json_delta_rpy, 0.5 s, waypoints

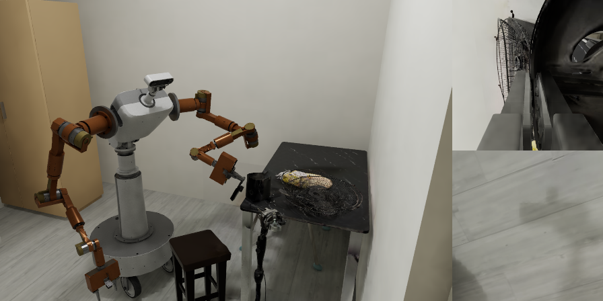R 392 -428 -340, 12 0 -99, 1 -100 0, 84. L 748 194 179, 83 36 -42, -38 -18 -91, 2. Base. Camera 1728 -1076 920, -61 71 -34, 76 65 0

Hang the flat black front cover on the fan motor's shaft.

{"right": {"position": {"x": 0.7, "y": -0.3, "z": 0.2}, "rotation": {"roll": 0.0, "pitch": -0.2, "yaw": -0.1}}, "left": {"position": {"x": 60.6, "y": -40.3, "z": -30.0}, "rotation": {"roll": 35.9, "pitch": -2.8, "yaw": -29.1}, "grip": 0.00}}
